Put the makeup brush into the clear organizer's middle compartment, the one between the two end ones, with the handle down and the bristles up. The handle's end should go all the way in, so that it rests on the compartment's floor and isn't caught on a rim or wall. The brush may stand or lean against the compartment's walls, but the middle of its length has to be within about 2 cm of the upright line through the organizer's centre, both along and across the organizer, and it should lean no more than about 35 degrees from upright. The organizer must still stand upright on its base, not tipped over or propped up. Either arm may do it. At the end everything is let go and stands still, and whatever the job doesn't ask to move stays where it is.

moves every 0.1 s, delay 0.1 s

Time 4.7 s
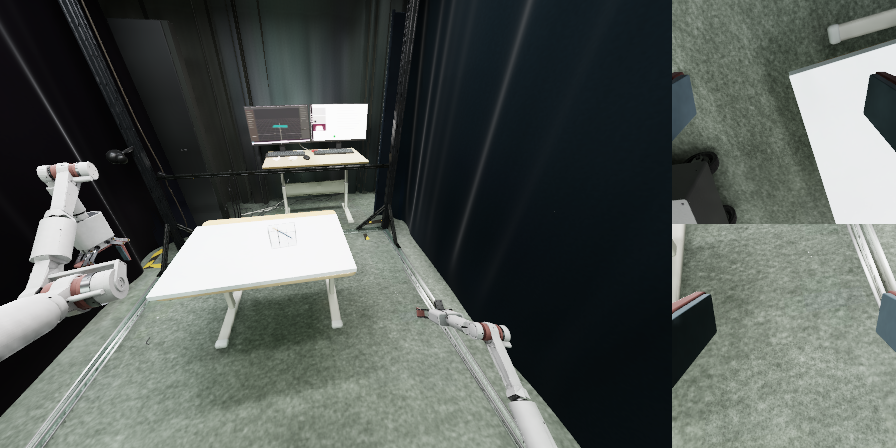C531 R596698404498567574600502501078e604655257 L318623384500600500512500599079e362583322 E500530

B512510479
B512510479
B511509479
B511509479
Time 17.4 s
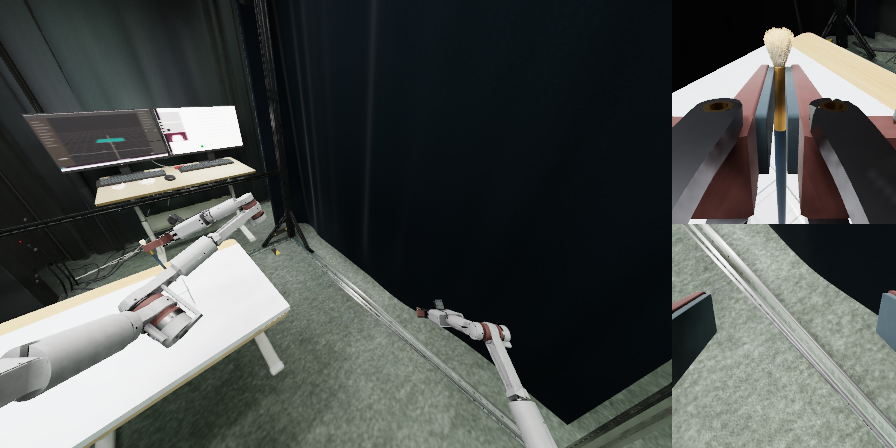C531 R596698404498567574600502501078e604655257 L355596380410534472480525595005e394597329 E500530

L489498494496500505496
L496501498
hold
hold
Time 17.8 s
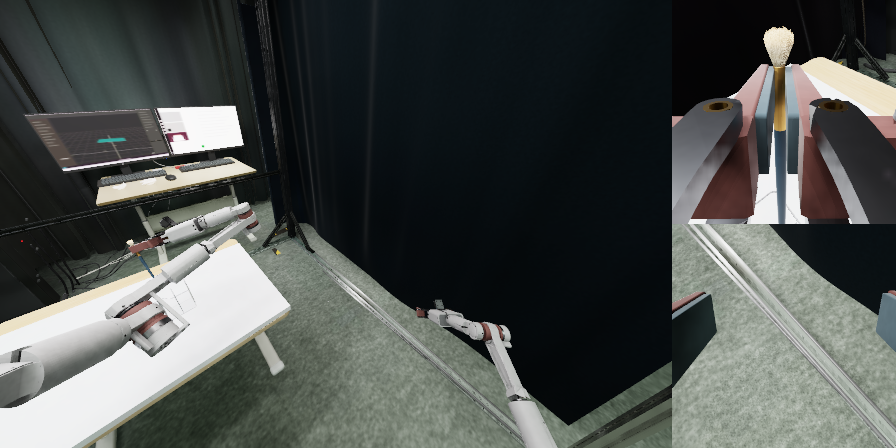C531 R596698404498567574600502501078e604655257 L351595378408526471479528594005e388599327 E500530

L502507499
L503514498
L503522497499501500496
L503527496
L504529496
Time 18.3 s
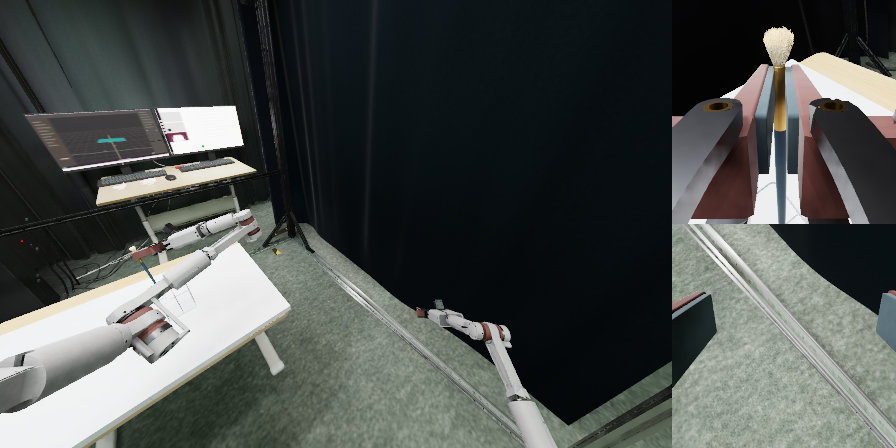C531 R596698404498567574600502501078e604655257 L351601376408525471479529593005e389603325 E500530

L505529496
L505530495
L504530495
L503523496
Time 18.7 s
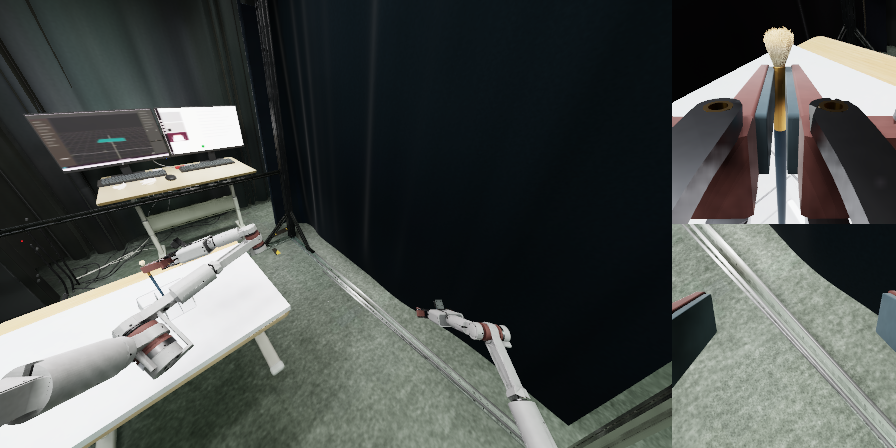C531 R596698404498567574600502501078e604655257 L353613375407525472479529593005e391610322 E500530

L503516497
L502514498
L501512498
L501509499
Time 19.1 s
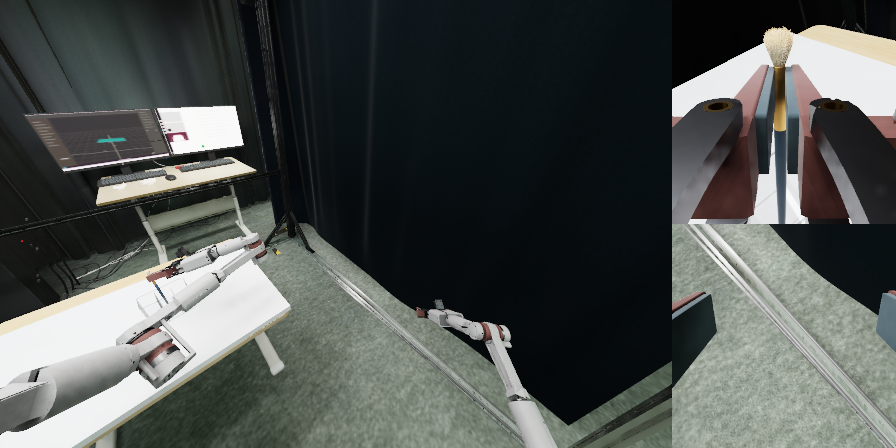C531 R596698404498567574600502501078e604655257 L354620374407525472480529593005e392613320 E500530

L501506499
L501503499
hold
hold
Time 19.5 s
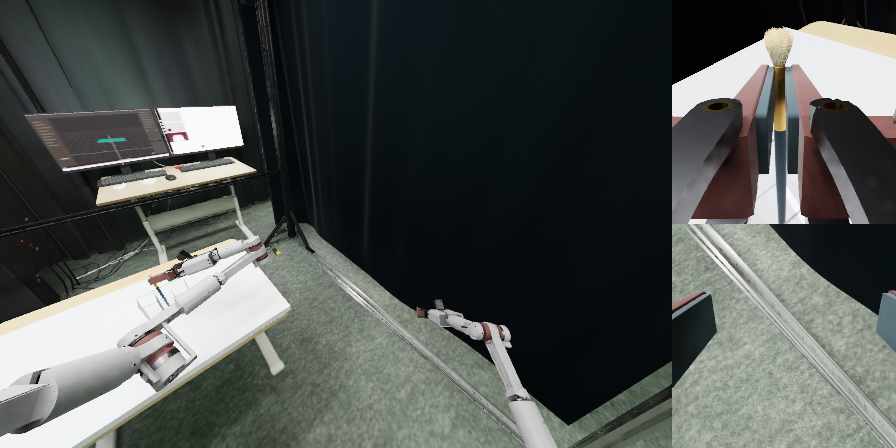C531 R596698404498567574600502501078e604655257 L354622374407525472480529593005e393615319 E500530

hold
L500500500500500501518
L500500500500500501518
L500500500500500500514
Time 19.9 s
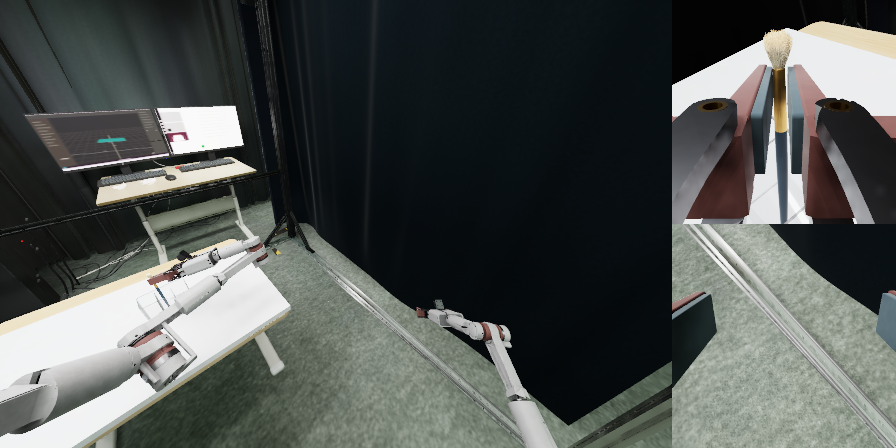C531 R596698404498567574600502501078e604655257 L354623374407525472479529593014e393615319 E500530

hold
hold
hold
hold
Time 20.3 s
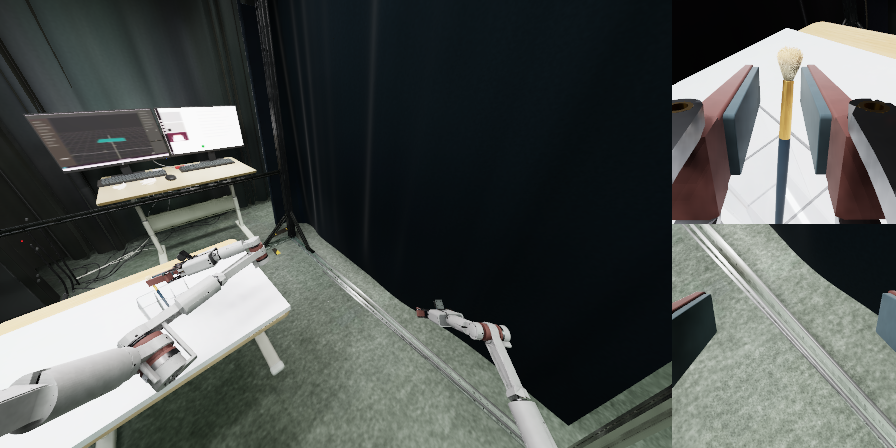C531 R596698404498567574600502501078e604655257 L354623374407525472479529593022e394614319 E500530

L506498502
L511496504
L521491506500500500540
L529484508500500500540
L531481510500501500540
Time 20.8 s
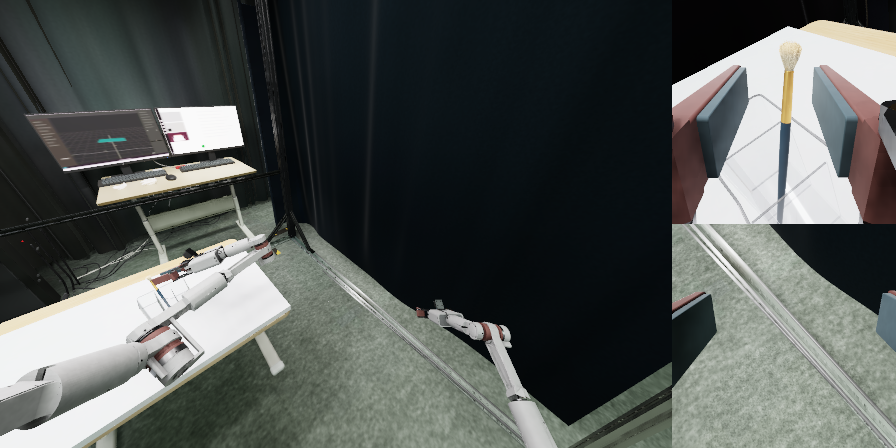C531 R596698404498567574600502501078e604655257 L361621375408525471479530593044e398612321 E500530

L530480510500500500525
L522484507500500500513
L515488504
L508494502
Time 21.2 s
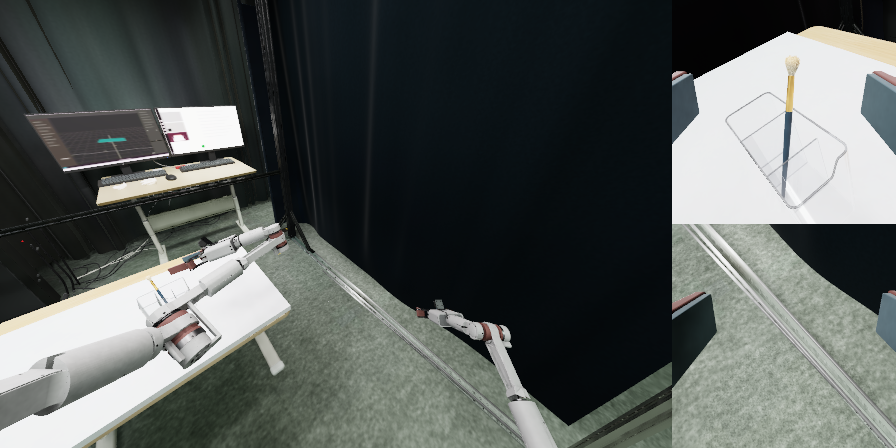C531 R596698404498567574600503501078e604655257 L372613379407525472480529593078e407605326 E500530

L502498501
hold
hold
hold
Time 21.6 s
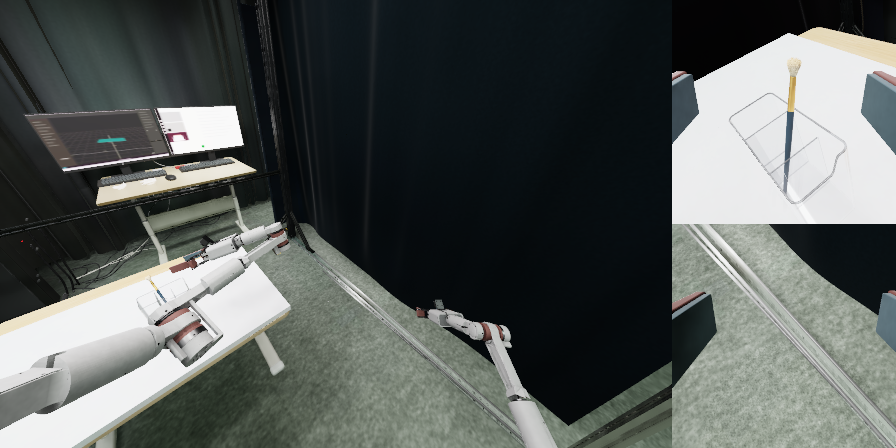C531 R596698404498567574600503501078e604655257 L373612379407525471479530593078e408604326 E500530

hold
hold
hold
hold
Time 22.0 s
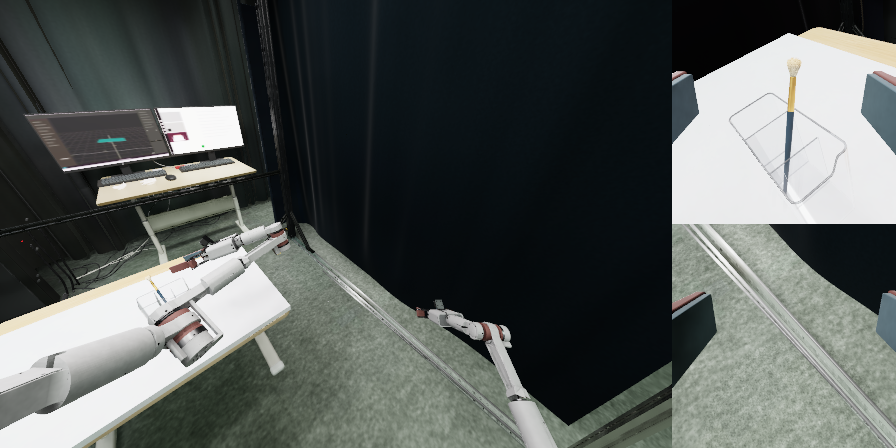C531 R596698404498567574600503501078e604655257 L373612379407525472479530593078e408604326 E500530

hold
hold
hold
hold
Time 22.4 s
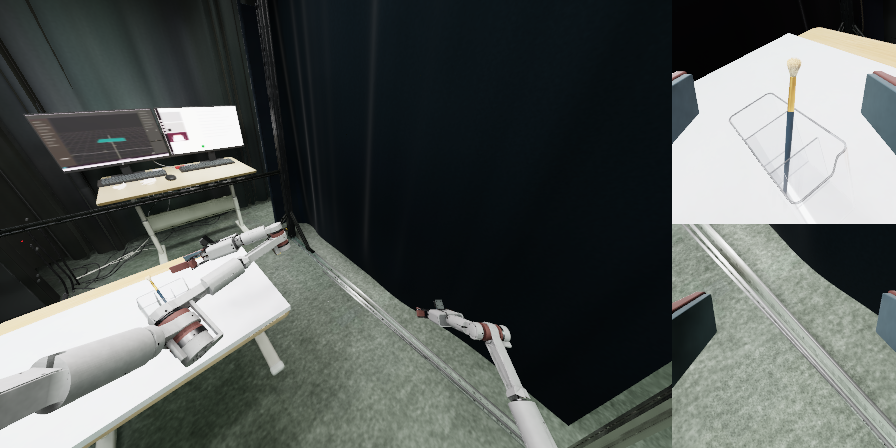C531 R596698404498567574600503501078e604655257 L373612379407525472479530593078e408604326 E500530

hold
hold
hold
hold
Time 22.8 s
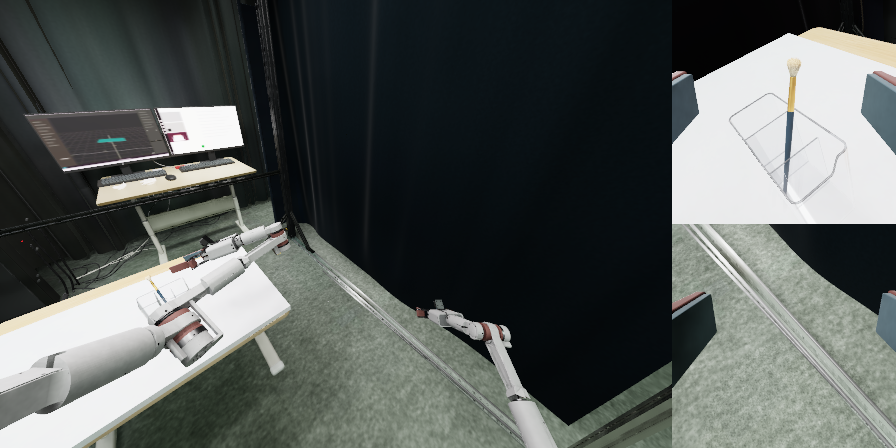C531 R596698404498567574600503501078e604655257 L373612379407525472479530593078e408604326 E500530

done
